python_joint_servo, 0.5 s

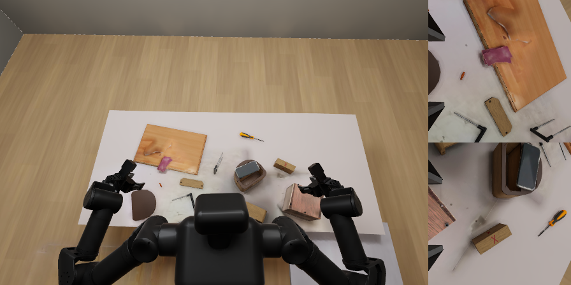R joints 51 -47 -52 -142 -18 65 54, 258 -432 289, 37 24 -90, 56 -83 2, 70. L joints 51 51 51 -142 20 66 -53, 272 415 288, 35 -26 -90, -61 -79 -2, 71. Camera 6 3 1375, 40 2 -92, 1 -100 -2
right.servo_j([0.893, -0.812, -0.902, -2.479, -0.322, 1.140, 0.945])
right.gripper.move(0.070)
left.servo_j([0.883, 0.894, 0.893, -2.479, 0.352, 1.145, -0.929])
left.gripper.move(0.071)

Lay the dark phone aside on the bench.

right.servo_j([1.109, -0.827, -1.070, -2.411, -0.269, 0.994, 1.088])
left.servo_j([1.092, 0.898, 1.066, -2.419, 0.256, 1.003, -1.109])
left.gripper.move(0.070)
